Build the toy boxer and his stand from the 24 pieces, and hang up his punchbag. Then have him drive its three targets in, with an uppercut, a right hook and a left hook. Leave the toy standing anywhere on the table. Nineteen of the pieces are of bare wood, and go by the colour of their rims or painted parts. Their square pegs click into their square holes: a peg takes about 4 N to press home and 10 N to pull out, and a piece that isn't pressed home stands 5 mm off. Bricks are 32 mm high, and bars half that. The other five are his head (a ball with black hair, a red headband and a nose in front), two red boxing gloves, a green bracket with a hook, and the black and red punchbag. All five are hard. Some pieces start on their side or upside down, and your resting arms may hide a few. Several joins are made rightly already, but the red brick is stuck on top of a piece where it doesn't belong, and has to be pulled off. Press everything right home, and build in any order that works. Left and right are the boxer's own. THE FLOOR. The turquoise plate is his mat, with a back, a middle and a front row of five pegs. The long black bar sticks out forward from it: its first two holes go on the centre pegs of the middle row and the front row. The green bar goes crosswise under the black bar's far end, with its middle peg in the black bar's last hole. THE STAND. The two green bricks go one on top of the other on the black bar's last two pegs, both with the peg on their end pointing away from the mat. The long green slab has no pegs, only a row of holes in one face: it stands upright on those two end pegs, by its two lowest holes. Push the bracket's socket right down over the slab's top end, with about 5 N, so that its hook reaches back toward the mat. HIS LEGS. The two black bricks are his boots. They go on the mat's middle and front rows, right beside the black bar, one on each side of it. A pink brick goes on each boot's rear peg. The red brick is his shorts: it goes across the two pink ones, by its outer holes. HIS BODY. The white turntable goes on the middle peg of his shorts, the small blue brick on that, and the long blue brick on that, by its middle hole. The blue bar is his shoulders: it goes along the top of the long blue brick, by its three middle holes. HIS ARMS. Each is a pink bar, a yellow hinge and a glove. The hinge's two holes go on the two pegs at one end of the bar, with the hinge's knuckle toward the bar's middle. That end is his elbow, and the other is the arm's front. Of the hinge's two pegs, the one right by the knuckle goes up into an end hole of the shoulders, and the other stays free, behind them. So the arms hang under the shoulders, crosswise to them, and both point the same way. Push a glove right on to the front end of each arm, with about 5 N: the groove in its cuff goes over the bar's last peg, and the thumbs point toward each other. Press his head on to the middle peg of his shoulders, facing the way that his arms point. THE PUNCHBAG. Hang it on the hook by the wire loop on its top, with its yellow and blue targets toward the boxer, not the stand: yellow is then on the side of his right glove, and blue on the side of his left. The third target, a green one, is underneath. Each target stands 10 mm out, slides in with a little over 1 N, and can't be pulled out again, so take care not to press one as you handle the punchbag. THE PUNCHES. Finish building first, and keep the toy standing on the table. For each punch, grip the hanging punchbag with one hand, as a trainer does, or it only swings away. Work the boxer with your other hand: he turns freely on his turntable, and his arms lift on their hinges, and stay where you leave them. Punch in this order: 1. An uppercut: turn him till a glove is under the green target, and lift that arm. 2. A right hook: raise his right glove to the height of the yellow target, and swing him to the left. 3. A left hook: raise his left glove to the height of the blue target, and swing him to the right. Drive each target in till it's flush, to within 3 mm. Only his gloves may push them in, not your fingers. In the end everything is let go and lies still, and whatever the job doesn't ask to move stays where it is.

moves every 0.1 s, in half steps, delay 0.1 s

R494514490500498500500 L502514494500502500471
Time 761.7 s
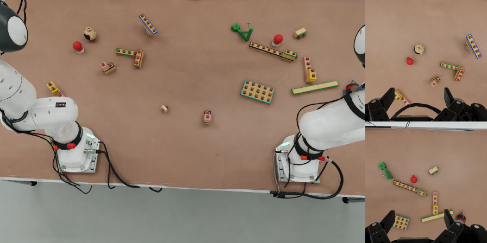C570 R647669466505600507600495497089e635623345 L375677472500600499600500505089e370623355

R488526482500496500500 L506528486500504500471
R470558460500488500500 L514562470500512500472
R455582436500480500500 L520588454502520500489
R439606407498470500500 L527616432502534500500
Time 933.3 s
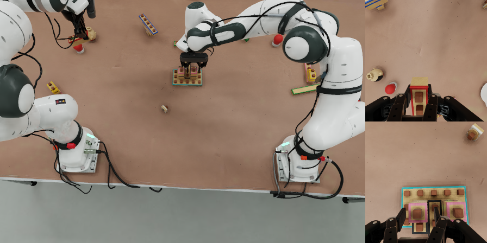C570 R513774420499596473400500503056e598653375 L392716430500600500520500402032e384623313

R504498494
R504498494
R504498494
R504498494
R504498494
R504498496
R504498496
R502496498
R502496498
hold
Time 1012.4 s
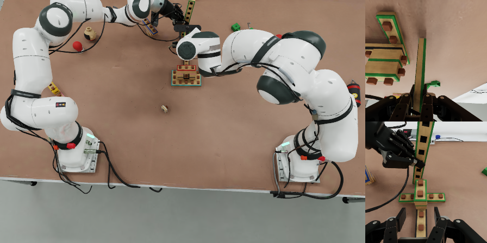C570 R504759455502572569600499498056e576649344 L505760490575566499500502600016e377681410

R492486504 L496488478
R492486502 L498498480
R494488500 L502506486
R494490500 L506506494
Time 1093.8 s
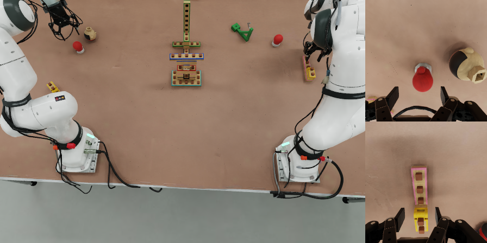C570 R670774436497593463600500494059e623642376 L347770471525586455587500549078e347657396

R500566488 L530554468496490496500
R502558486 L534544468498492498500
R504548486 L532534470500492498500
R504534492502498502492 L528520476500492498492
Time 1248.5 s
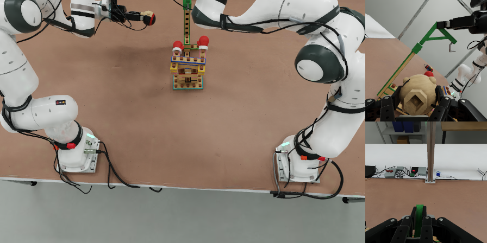C570 R505690475498570572600501502014e598634351 L461724463599508489496436424065e366640385

R500546502494502498490
R500548500492502498490
R500544500492502498490
R502550498492502498490
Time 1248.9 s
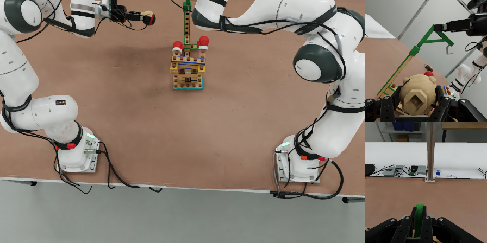C570 R505693475498570571600501502014e597635352 L461724463599508489496436424065e366640385

R502548496494502498490
R502548494496502498490
R502548490500502498490
R502550488502502498490
R504550488
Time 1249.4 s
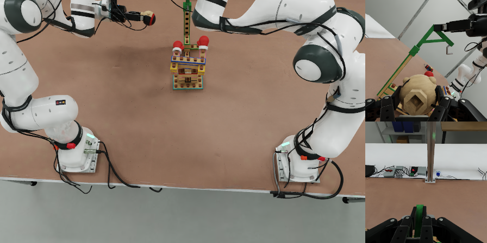C570 R504693475498569573600501502014e597635352 L461724463599508489496436424065e366640385

R506550486
R506550490490502498490
R508550492486502498490
R506550496480502498490
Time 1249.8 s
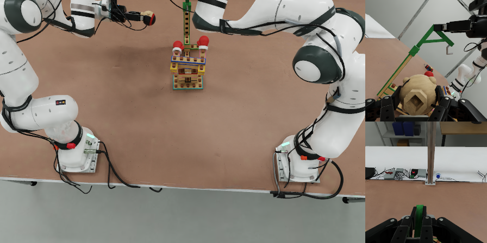C570 R504693475499567574600501501015e597635351 L461724463599508489496436424065e366640385

R506550500476502498490
R506550504474500498490
R502550506474500496490
R500550504478500496490
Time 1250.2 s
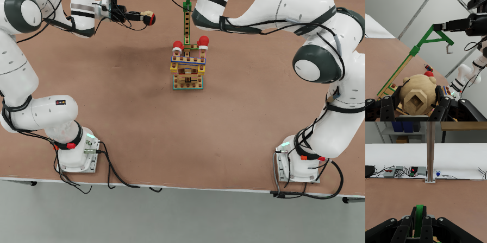C570 R505693476498570571600502501015e597635352 L461724463599508489496436424065e366640385

R500550502480500496490
R500550498484500496490
R502550494486500496490
R502550490490500496490
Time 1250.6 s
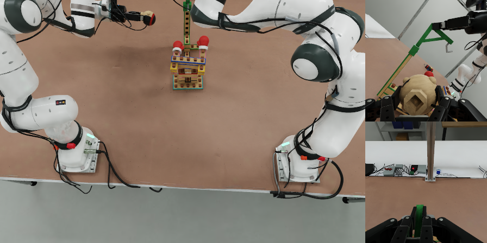C570 R505693477498572570600502501014e597636353 L461724463599508489496436424065e366640385

R502550486494502496490
R502550486494502496490
R502550484496502496490
R504550486494502498490
R504550486494502498490
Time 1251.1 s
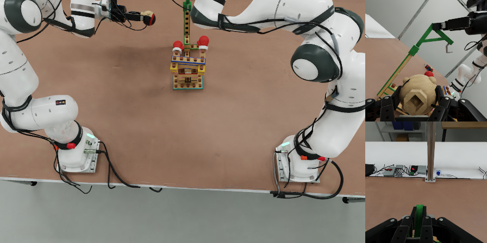C570 R504693477498571571600501501014e596636353 L461724463599508489496436424065e366640385

R506548486492500498490
R506548486492500498490
R506548486492500498490
R506548486492500498490
R506548486492502498490
R506548486492502498490
R502524492496500498490
R500500500500500500490
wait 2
R500500500500500500524
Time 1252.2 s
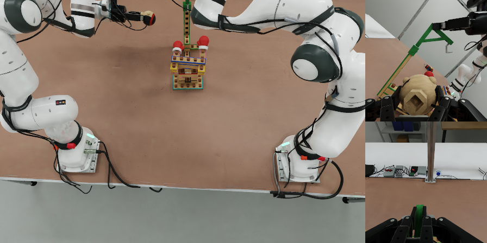C570 R504693477498570571600501501014e596636353 L461724463599508489496436424065e366640385

R500500500500500500524
R500500500500500500524
R500500500500500500515
hold
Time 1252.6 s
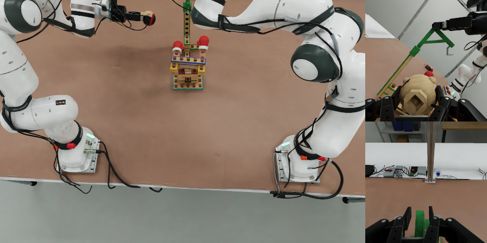C570 R504693477498570571600501501036e596636353 L461724463599508489496436424065e366640385

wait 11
R500498496 L504486494496498498490
R500494492 L506470488494496498490
R500478478 L510430474482490494490
R502464462 L512392462470482490490
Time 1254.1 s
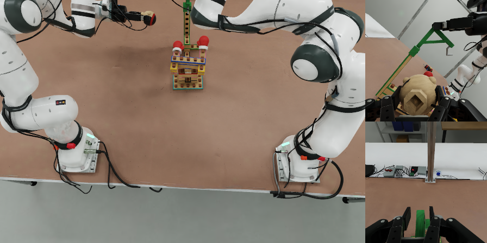C570 R504693477498570571600501502038e596636352 L462723463599507488496434425065e367639384

R501432434492510520540 L513358446456476484490
R503406406484518538540 L511344428446472481490
R503402396469530562540 L507344416440472477490
R501410394457538578538 L503350414436472475490
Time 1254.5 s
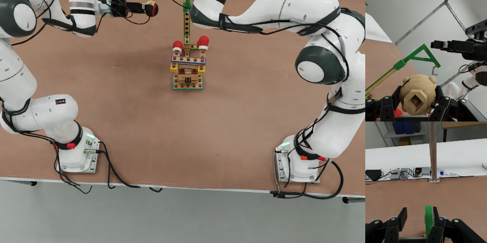C570 R500685471493571570599514497058e599633349 L467704460600496496494420441065e369632374

R499424404449544585524 L499356416438476473490
R493438418445548589512 L497358420442480473490
R487448428441548587500 L491380432456484478490
R481452434437550587500 L487402444470486482490
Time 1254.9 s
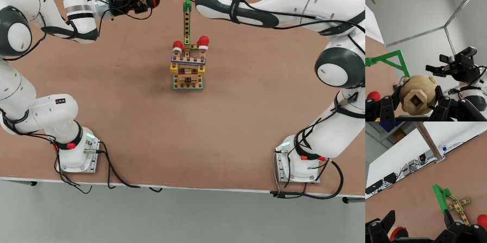C570 R498673459476578558584546473089e606628344 L471684451598484506487407466065e374623356

R477450436433550583500 L486432460482488488490
R473446436429548581500 L486450470488490490490
R467442432425548577500 L486466480494490492490
R461440430421546573500 L486474486496492492490
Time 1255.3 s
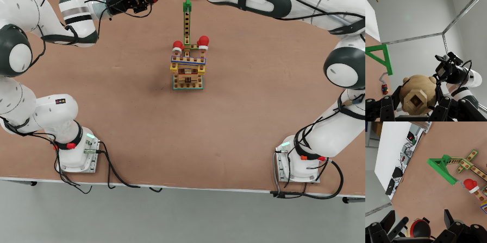C570 R493665451451578539542560432089e610625342 L471673445597480512483404478065e379620341

R441452431419544567500 L486480490498492494490
R421464433417540565500 L484482492498492494490
R422492453436528547500 L484482492500492494490
R426514479460516530500 L484482492500492494490
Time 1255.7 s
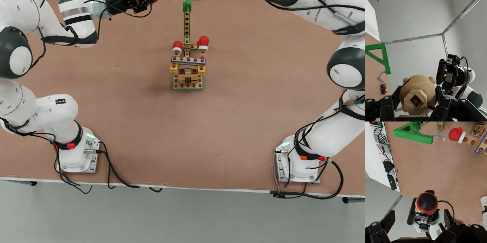C570 R485659442433570522506535406089e611625341 L471672444597480512482404479065e380620339

R442524499478508516500 L484482492500492494490
R450522507488504510500 L486486492500492496490
R462508508492500508500 L490490492
R468494504496498508500 L494494494
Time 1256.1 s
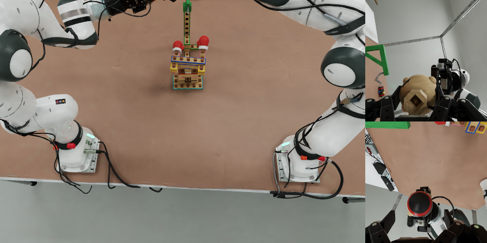C570 R478665440429568518498524403089e608626343 L470670444596477515481404479065e380620337

R476484502496498508500 L498496498
R480482498496498508500
R482482498496498508500 L502502504
R482484496496498508500 L502504506
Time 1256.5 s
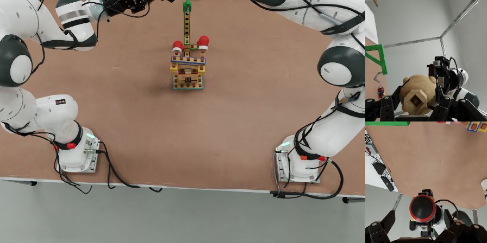C570 R477665441429568518498524403089e607627344 L469669443596477516481404479065e381620333

R482484496496498508500 L502504506
R482484496496498508500 L502504506
R486486498498498506500 L502504506
R490492502 L502504506
